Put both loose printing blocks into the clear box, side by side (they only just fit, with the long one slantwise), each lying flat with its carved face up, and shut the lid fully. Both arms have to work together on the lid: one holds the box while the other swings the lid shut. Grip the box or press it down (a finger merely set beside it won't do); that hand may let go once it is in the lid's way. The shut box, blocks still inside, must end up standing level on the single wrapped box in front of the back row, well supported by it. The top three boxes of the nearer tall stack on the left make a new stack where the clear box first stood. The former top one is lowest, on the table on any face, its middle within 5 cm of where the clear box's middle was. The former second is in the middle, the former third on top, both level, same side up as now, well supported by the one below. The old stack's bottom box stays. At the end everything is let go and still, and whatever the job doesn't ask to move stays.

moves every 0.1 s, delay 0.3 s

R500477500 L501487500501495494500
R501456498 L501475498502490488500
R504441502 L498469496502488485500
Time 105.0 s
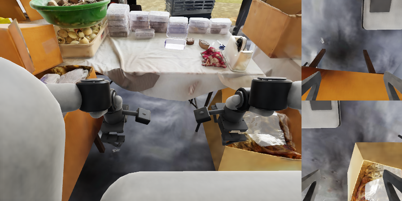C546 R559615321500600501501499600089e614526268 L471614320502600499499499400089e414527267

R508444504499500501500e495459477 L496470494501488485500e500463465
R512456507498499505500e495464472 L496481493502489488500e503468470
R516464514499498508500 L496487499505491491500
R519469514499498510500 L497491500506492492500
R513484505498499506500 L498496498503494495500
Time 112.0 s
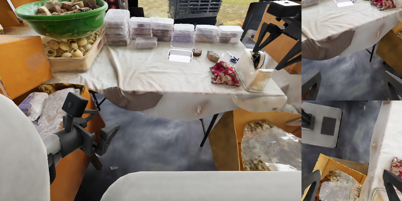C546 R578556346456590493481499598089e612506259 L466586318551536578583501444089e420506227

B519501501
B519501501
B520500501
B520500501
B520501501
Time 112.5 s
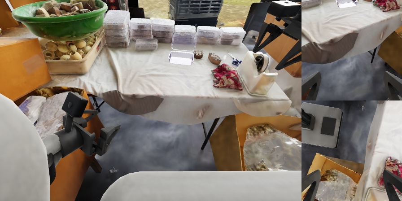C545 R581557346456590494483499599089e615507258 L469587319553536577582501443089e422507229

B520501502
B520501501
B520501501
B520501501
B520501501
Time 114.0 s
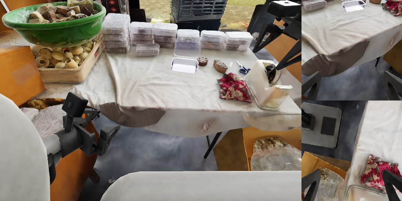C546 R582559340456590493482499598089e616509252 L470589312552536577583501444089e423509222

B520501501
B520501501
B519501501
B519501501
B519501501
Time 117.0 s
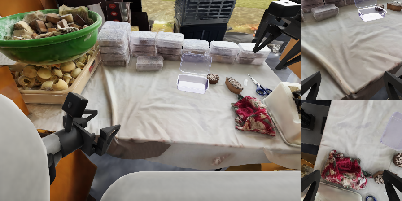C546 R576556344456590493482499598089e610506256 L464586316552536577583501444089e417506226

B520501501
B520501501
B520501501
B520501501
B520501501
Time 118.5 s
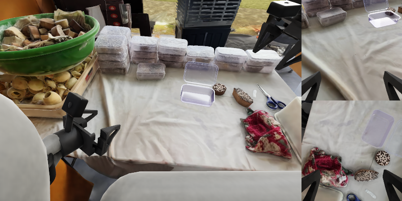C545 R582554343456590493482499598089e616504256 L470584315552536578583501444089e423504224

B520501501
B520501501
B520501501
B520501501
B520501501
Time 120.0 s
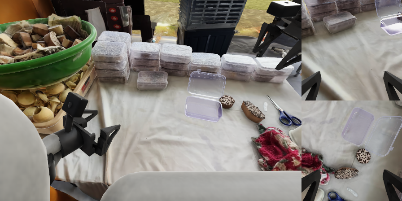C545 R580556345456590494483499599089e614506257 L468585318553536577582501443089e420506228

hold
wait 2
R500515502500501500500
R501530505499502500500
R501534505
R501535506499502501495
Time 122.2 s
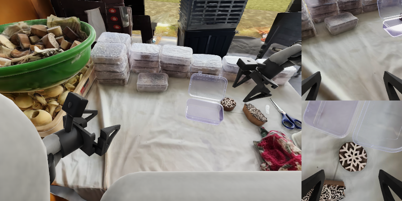C545 R579597355453588497492499600077e614521271 L467586320552536577582501443089e419506230

R499508501
R499507501
R500507501
R500508501
R499508500
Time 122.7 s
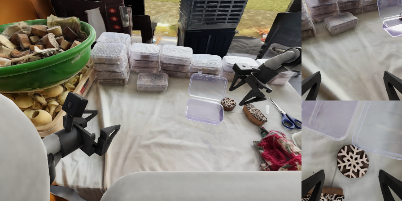C545 R578601355452588497492499600077e614523273 L467586320552536577582501443089e419506230

R499505500
R500503500
hold
hold
hold
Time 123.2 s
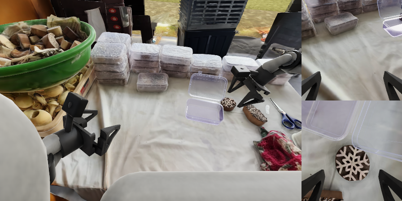C545 R578603355452588497492499600077e614524273 L467586320552536577582501443089e419506230

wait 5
R498506500
R496510500
R495512499
R497510498
R498507499
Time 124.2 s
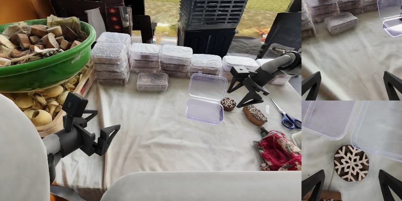C545 R577604356453588498492499600077e614524274 L467586320552536577582501443089e419506230

R498506499
R497506499
R497506499
R497505499
R498505499
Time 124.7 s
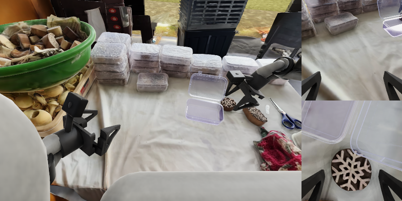C545 R576608355453588497492499600077e613526275 L467586320552536577582501443089e419506230

R499504499
R499503499500500500494
R500501499500500500494
R500501499500500500488
R500500499500500500488
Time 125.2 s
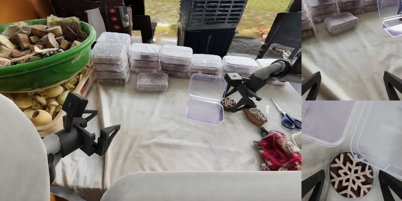C545 R575610355453588497492499600077e613527275 L467586320552536577582501443089e419506230

R500500499500500500488
R500500499500500500488
R500500500500500500488
R500500499500500500488
R500500499500500500494
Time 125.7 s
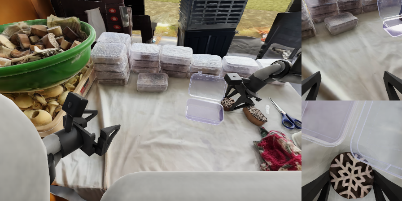C545 R575610355453588498492499600057e613527275 L467586320552536577582501443089e419506230

R500500500500500500494
R499500500500500500494
R500500500500500500504
hold
hold
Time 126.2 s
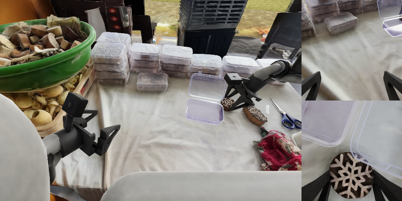C545 R575611355453588498492499600056e613527275 L467586320552536577582501443089e419506230

R510480499
R520461498
R516462486
R503472477
R493486468
R487492472500498500500
R481491476501497500500
R479492481501496500500
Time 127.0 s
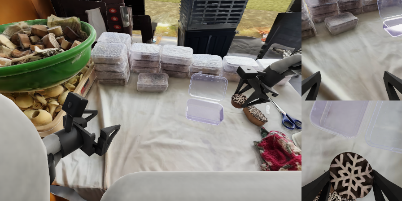C545 R578600347453588497492500600056e615519267 L467586320552536577582501443089e419506230

R475496493501493500500
R471499504501490500500
R464499508501488500500
R462499509500488500500
R462500509500488500500
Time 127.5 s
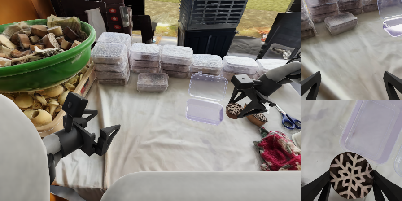C545 R568599338453588493485500599056e615515263 L467586320552536577582501443089e419506230

R465499510500488500500
R478499506500492500500
R483499506500494500500
R484499506500494500500
R483499506500494500500
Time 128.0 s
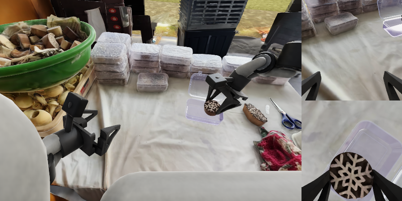C545 R552599341455588485467499595056e613521273 L467586320552536577582501443089e419506230

R485500503500495500500
R490500503500496500500
R492499503
R494499503500497500500
R494499503
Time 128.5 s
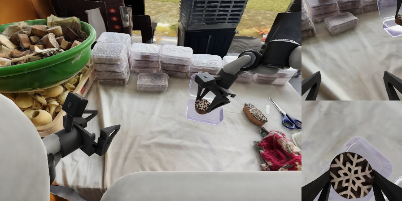C545 R543600343456588481459499591056e610524279 L467586320552536577582501443089e419506230

R495499503
R494498502500498500500
R496498502500497499500
R497498502
R498498502
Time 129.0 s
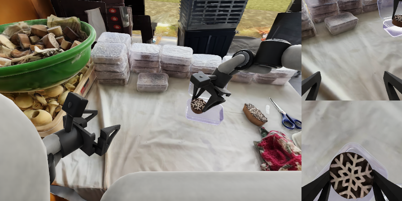C545 R540600344457588480456498590056e609526281 L467586320552536577582501443089e419506230

R499498502
R500498502
R501498502
R501498502
R501498502
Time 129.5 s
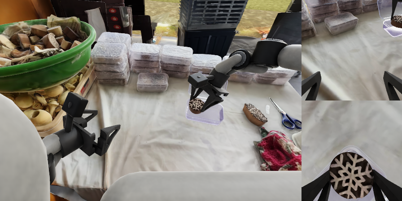C545 R539600344457588479454499589056e608527283 L467586320552536577582501443089e419506230

R500498501
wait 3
R501508501
R502516501
R501517500
R498514498
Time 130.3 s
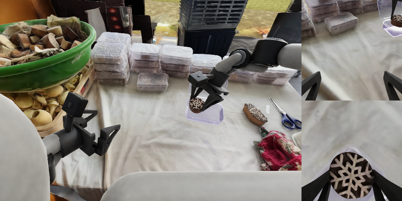C545 R539600345458588479454499589056e608527283 L467586320552536577582501443089e419506230

R496511498
R496510498
R497509499
R497507499
R497506498
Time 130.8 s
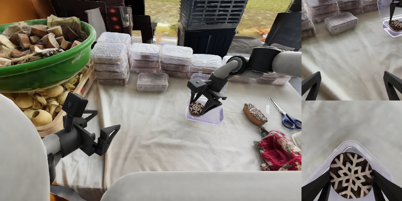C545 R540606345459589479454500589056e608530284 L467586320552536577582501443089e419506230

R496506498
R496506498
R496506497
R497504498
R498503499
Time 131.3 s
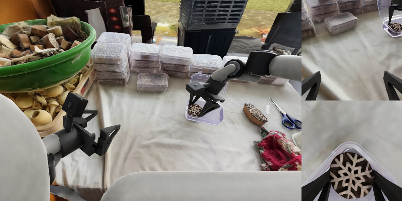C545 R539609345459589479454500589056e608531285 L467586320552536577582501443089e419506230

R498502499
R499501499
hold
R499501499
hold
hold
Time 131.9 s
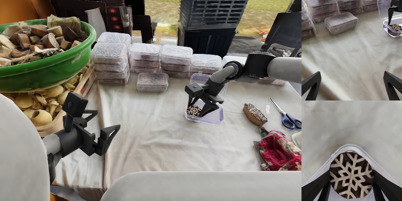C545 R538610344459588479454500589056e608532285 L467586320552536577582501443089e419506230

hold
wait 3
R499501499500500501514
R499501499500500501507
hold
R500498501
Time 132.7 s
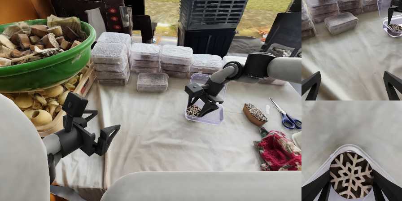C545 R538610344458588479454499589057e608532285 L467586320552536577582501443089e419506230

R500498502
R501498502
hold
R504490503
R507482504
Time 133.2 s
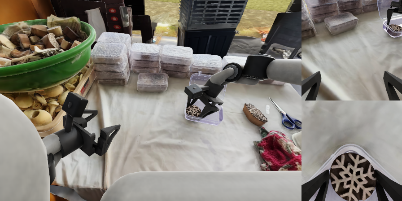C545 R538611344458588479454499589063e608532285 L467586320552536577582501443089e419506230

R510478505
R509476505
R513484501502492498500
R517491498505485497500
R521496497507482496500
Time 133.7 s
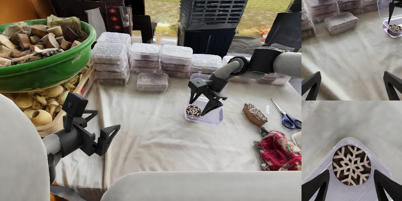C545 R540605346457588480455499589063e608530284 L467586320552536577582501443089e419506230

R524496498507483495500
R524496498507483495500
R523496499507482495500
R523496499507482495500
R522496498507483496500
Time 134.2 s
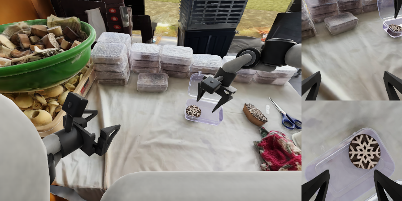C545 R548600344467592478432493573063e610527282 L467586320552536577582501443089e419506230

R523496498506483496500
R524496499506483495500
R523497499507483495500
R522497497507482495500
R522496498507482496500
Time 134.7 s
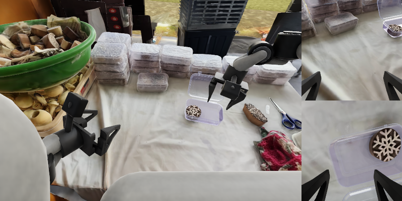C545 R557598343478596481413490548063e610525280 L467586320552536577582501443089e419506230

R522497498507483496500
R521498499507483497500
R520499498506483497500
R519500498506483497500
R519501497507483496500
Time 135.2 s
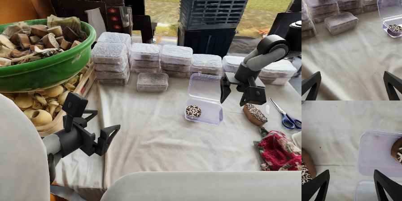C545 R567596342492599489402494516063e611524279 L467586320552536577582501443089e419506230

R525507495505487497500
R530511493502491498500
R526512493500496499500
R519513494
R514512495
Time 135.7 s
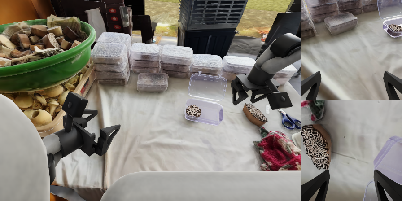C545 R579595342500600501401500485063e614526276 L467586320552536577582501443089e419506230

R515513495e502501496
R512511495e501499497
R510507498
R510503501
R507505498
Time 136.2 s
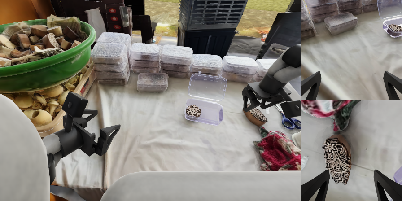C545 R589601339500600500402500482063e617529273 L467586320552536577582501443089e419506230

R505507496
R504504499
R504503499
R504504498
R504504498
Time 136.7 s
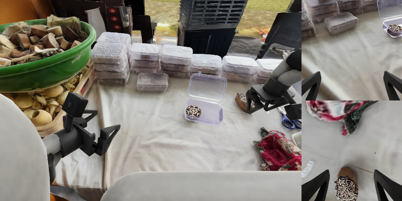C545 R592603340500600501401501483063e617530272 L467586320552536577582501443089e419506230

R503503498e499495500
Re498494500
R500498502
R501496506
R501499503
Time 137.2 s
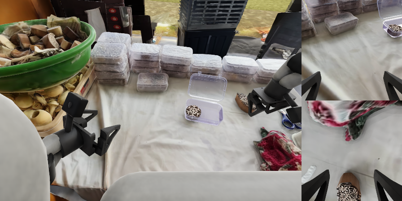C545 R594605338500600499402500482063e617530271 L467586320552536577582501443089e419506230

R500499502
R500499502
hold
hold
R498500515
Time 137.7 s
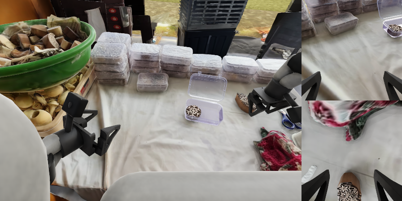C545 R594604338500600500402500482063e617529272 L467586320552536577582501443089e419506230

R497499526500502500500
R493500527
R492499514
R495500511
R498500511
R497500513500500499500e491497513
R497499511e491494511
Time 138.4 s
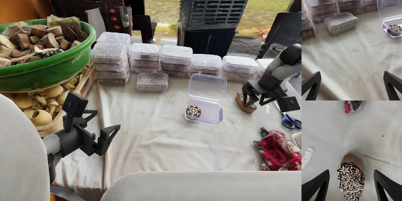C545 R593604348499600501401499485063e613533279 L467586320552536577582501443089e419506230

R497498510
R497498509
R497501506
R498500505499500500500
R498500504e494494505
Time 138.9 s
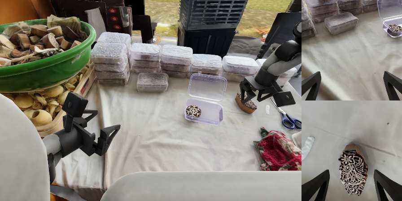C545 R593604353501600500401501486063e611532284 L467586320552536577582501443089e419506230

R498500504e495493505
R497499504
R498498504
hold
hold
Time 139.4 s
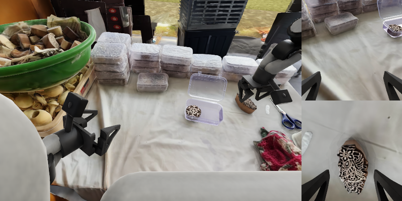C545 R593605355501600499401501486063e608531287 L467586320552536577582501443089e419506230

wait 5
R499505498
R499509496
R500511496
R501510496
R502508497
R501505499e499494499
